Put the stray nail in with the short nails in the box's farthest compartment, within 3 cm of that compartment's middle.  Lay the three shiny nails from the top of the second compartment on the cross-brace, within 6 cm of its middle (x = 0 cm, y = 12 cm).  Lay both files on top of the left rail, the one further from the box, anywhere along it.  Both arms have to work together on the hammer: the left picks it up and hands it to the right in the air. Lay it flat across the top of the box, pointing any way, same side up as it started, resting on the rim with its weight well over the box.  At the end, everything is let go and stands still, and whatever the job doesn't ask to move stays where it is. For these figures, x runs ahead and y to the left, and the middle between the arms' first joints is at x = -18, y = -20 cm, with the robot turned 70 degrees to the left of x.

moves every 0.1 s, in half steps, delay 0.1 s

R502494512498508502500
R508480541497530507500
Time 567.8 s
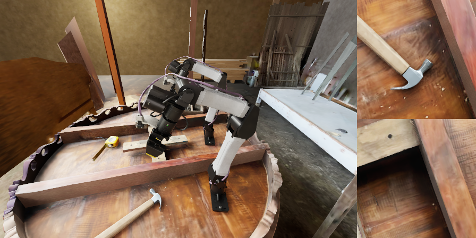C529 R488593497454589504509500600094 L476593362453588503509501600094

R523456581492560513500
R541430619490590524500
R564410640487614532500
R589408640486624537500
R607412625484626541500
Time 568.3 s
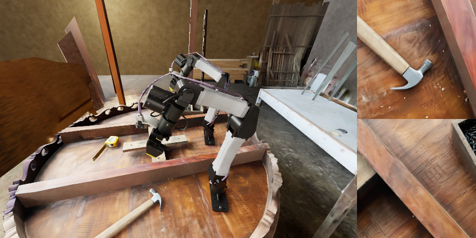C529 R497580521449581529561510579094 L476593362453588503509501600094

R609422604484616541500
R599436576487596536500
R572454543490568528500
R537476516492538515500
R512492502493518509500
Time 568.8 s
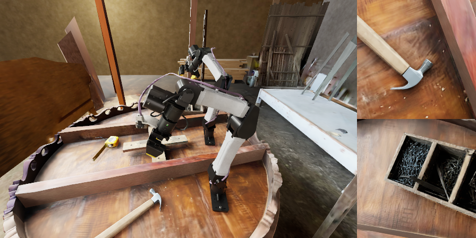C529 R514568537458573554590529531094 L476593362453588503509501600094

R504498499497510505500
R504498499498506502500
R504498499
R504498499
R504498499
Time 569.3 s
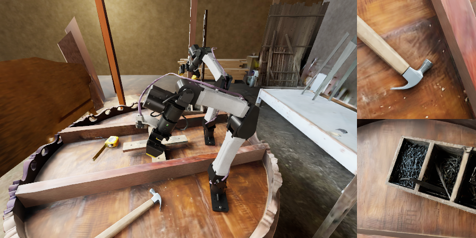C529 R515568537459573554591531528094 L476593362453588503509501600094

R502498500
hold
R502496500
R500496500
R500496500
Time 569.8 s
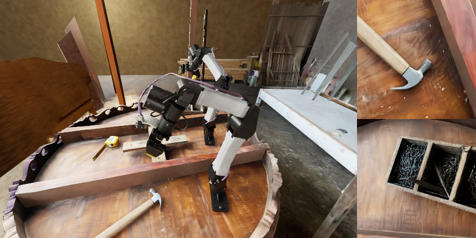C529 R515568537459574554591531527094 L476593362453588503509501600094

hold
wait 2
R494504499500496498500
R477518496499488494500
R454540489496474490500
R424568482495456483500
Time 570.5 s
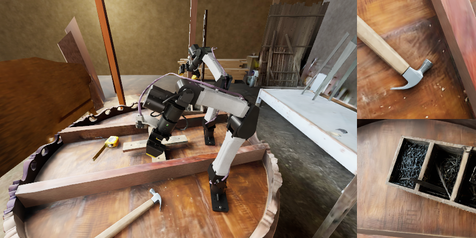C529 R513569536458574552590530530094 L476593362453588503509501600094

R402594471497440478500
R385608453498426476500
R376624432500414476500
R377636410503406477500
R387648388503400477500
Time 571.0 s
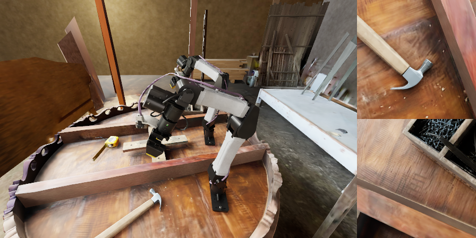C529 R494593524456586527573517567094 L476593362453588503509501600094

R405656369503396479500
R427656358503396481500
R452654350504396485500
R477646352502400488500
R499634363500406490500
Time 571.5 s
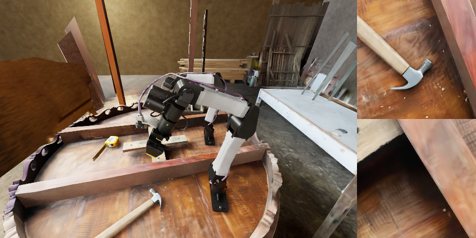C529 R483626494466594498518509598094 L476593362453588503509501600094

R515618378499416492500
R524600397497428494500
R526578419497442496500
R520552444496460499500
R511528468496476501500
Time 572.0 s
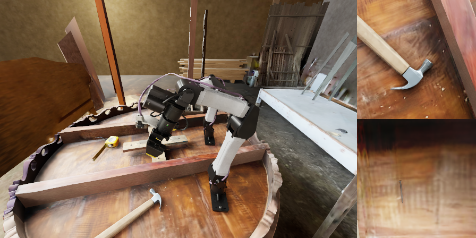C529 R488645476476596486476508597094 L476593362453588503509501600094

R507516483496486501500
R508512487496490499500
R512512486495492497500
R514514486495492495500
R514514486495492495500
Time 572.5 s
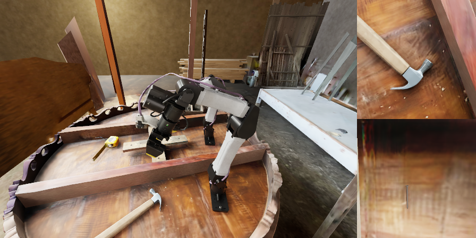C529 R487646475474596485472507596094 L476593362453588503509501600094

R512512488495494495500
R509508493495496497500
R505504495
R504502497
hold
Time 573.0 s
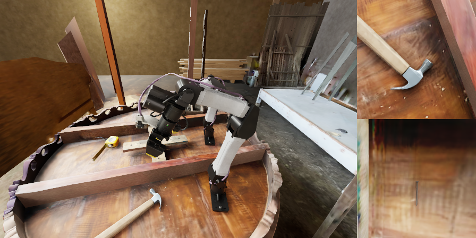C529 R488647474476596482470510595094 L476593362453588503509501600094

hold
hold
R500504500502502500460
R500508500502502500460
R498512498500502500460
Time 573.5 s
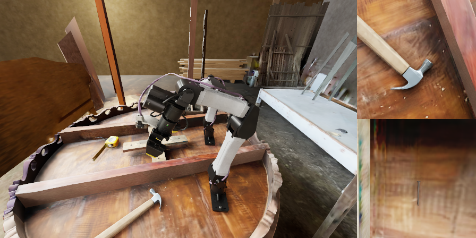C529 R489647473477596482469510595055 L476593362453588503509501600094

R496512501500502500461
R491526497500504502470
R491536493500506502489
R488550490500508502500
R482548491501508504500
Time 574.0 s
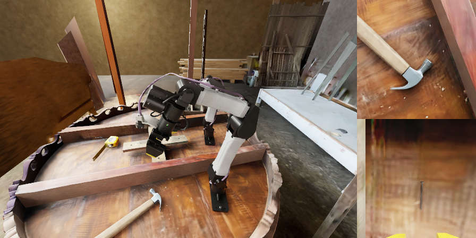C529 R490654472479596482469512594017 L476593362453588503509501600094

R479542493503510506500
R478524499503508508500
R478518501503508508500
R482518503503506506500
R486522502503506504500
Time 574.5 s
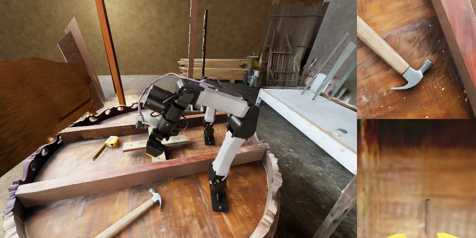C529 R488661471478596482471511595017 L476593362453588503509501600094

R488520502503506504500
R488516502503506504500
R488516502503506504500
R488516504503506504500
R490514504503506504500
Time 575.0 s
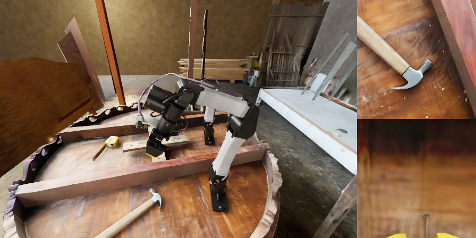C529 R488665470478596482471511595017 L476593362453588503509501600094

R492508503
R492506503
R497506505
R499506504
R499506504
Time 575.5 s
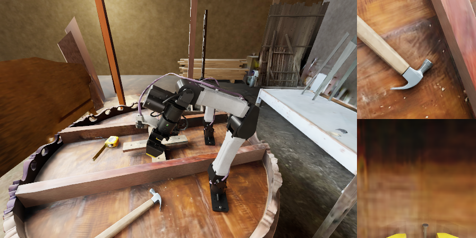C529 R487665470476595482472511595017 L476593362453588503509501600094

R499506504
R501506504
R501506504
R501506504
R503506504
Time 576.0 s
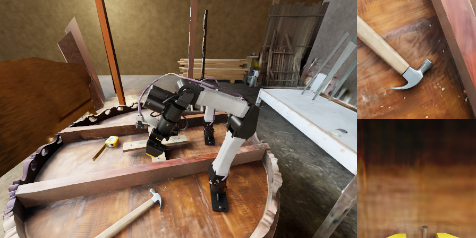C529 R486665470475595482473511596017 L476593362453588503509501600094

R503506506
R503506504
R503506504
R503506504502500498484
R503506504502500498484
R504504501499500496495
R506504501
R506504501
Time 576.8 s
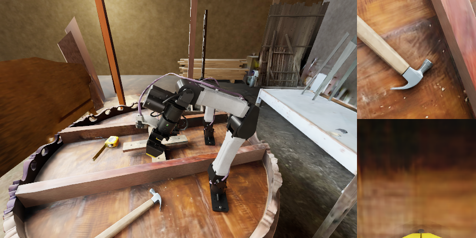C529 R486665470474595483473509596000 L476593362453588503509501600094

R504504501
R511478504
R516454510
R522428513500500500500
R518404513499498506500
R504388510499498522500
R499388506496498529500
R500394502496496537500
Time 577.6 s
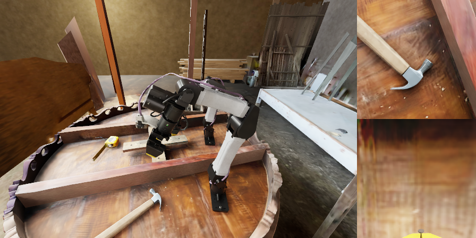C529 R490654472472595484474508596001 L476593362453588503509501600094

R496394501495496543500
R493394497496496549500
R495400497494496550500
R497430496495496535500
R493456497496496523500
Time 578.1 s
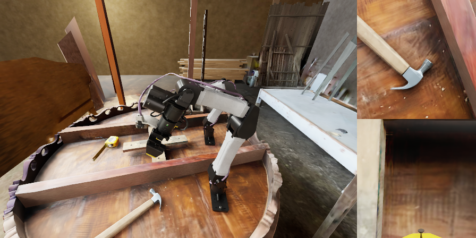C529 R491638473450585482473504596001 L476593362453588503509501600094

R491474495498496512500
R491478497498496510500
R491476497498496512500
R491476497498496512500
R491476497500498512500
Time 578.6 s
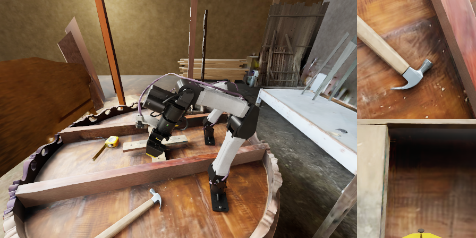C529 R491637473449584481472504596001 L476593362453588503509501600094

R492480499500498510500
R494486499499498506500
R496492499
R496494501
R496494501
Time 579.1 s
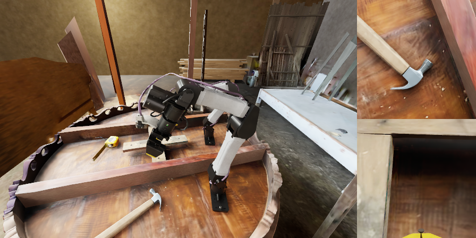C529 R490635472446582480470504595001 L476593362453588503509501600094

R496494501
R496494501
R496494501
R496494501
R498496500
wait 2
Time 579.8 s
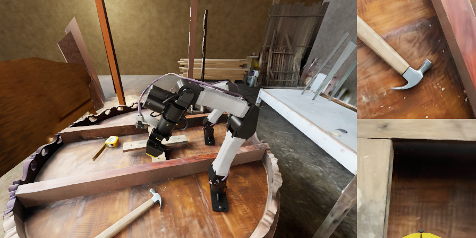C529 R490634472445581480470503595001 L476593362453588503509501600094

hold
R499500504502502498500
R490494514502504498500
R478486528503508495500
R467482546505514491500
R459478561506516487500
R452478580508518485500
R451482599509520480500
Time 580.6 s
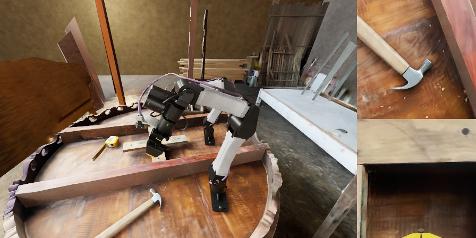C529 R480628482445582486480503598000 L476593362453588503509501600094

R451488615509522478500
R455496628508524474500
R461504642506524473500
R471514652504524471500
R485526660501524469500
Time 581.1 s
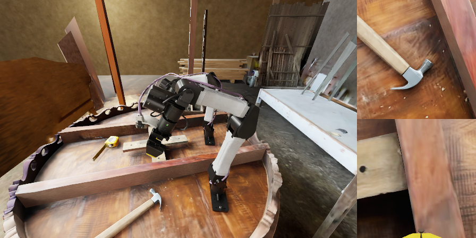C529 R466623511451587499499500600000 L476593362453588503509501600094

R501538662501524467500
R517548657499522468500
R529556647495520468500
R541560635493518471500
R549562620492516473500
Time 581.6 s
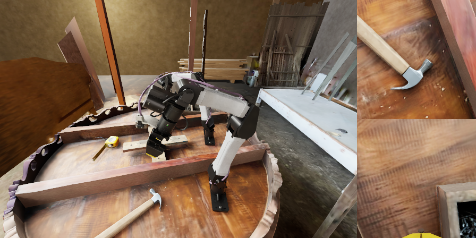C529 R464628547462592508518499598001 L476593362453588503509501600094

R552560599490512475500
R551556577490510477500
R545550554491506479500
R537542527491504481500
R525532504492500485500
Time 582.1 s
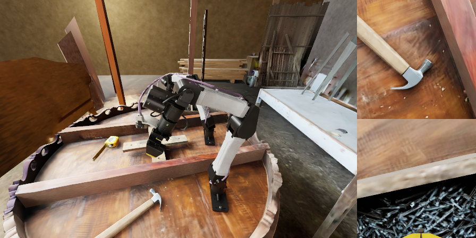C529 R471635567470595510527499596001 L476593362453588503509501600094

R519526491492498487500
R514522486492498489500
R512522488494498489500
R510522488495500491500
R510522488495500491500
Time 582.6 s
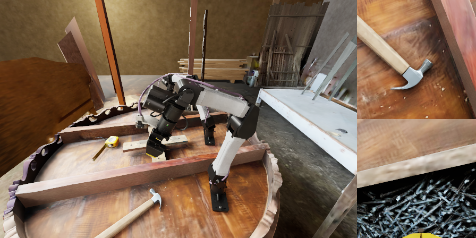C529 R472635568471595509527499596001 L476593362453588503509501600094

R508522489495500491500
R508520489495500493500
R505516491495498495500
R503508491
R501506494
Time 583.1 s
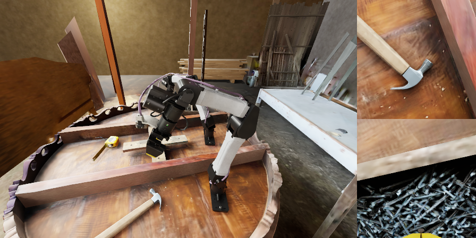C529 R473637567474596507527500596001 L476593362453588503509501600094

R499504496
R500504498
hold
hold
hold
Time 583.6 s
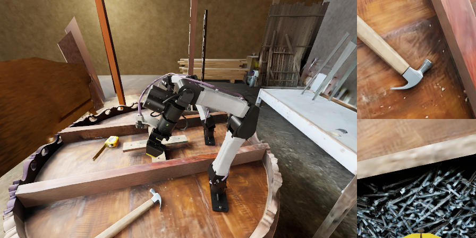C529 R473638566475597506526500597001 L476593362453588503509501600094

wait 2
R500508500
R498516498
R496520499
R492514503
R489508506505500503500
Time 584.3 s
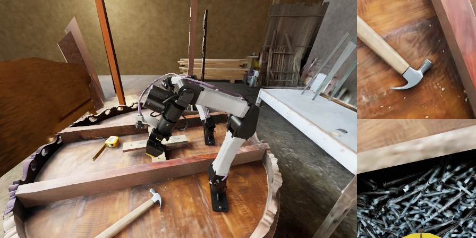C529 R474642565477597504526502597001 L476593362453588503509501600094

R489506506505502505500
R489508506505502505500
R491504505505502503500
R489494508505502505500
R491490505505502503500
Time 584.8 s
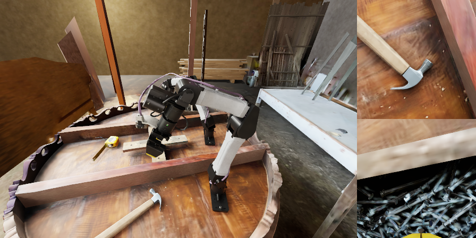C529 R474645565476597504525502597001 L476593362453588503509501600094

R493492505505502503500
R493492505
R495492505
R495492505
R497492505
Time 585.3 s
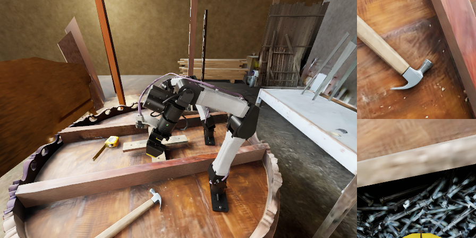C529 R473645565476597505525501597001 L476593362453588503509501600094

R498492502
R500492502
R500494502
R500494502
R500494500
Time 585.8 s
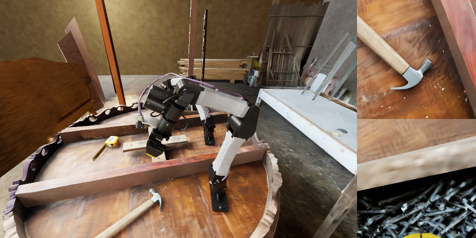C529 R473645565476597506526501597001 L476593362453588503509501600094

R500494500
R500494500
R500494500
R500494500
R500494500
R500494500
R500494500500500502516
R500494500500500502516
R500494500500500502512
R500496500
R500496500
R500496500
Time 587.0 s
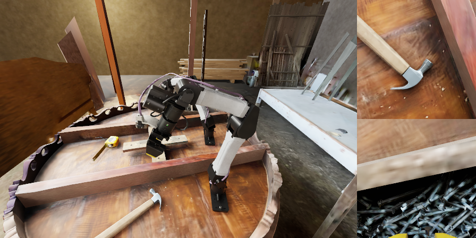C529 R473644565475597506526500597015 L476593362453588503509501600094

R500474500
R500450500
R500452500
R500468500
R507498493
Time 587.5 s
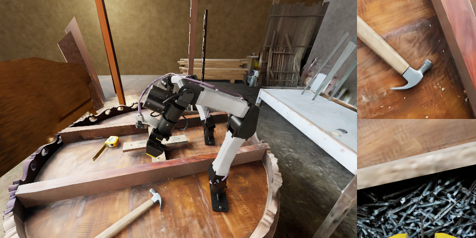C529 R472637566473596509526499596015 L476593362453588503509501600094

R507504493495500495500
R504504497
hold
hold
R498504502
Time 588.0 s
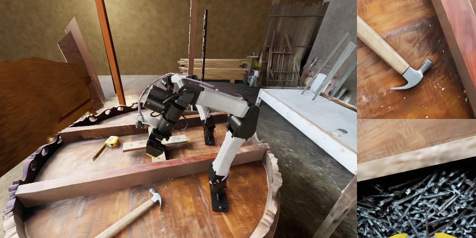C529 R473637565475596507526500597015 L476593362453588503509501600094

R498508502
R500510502
R500512500
R500514500
R500512500
R500512500
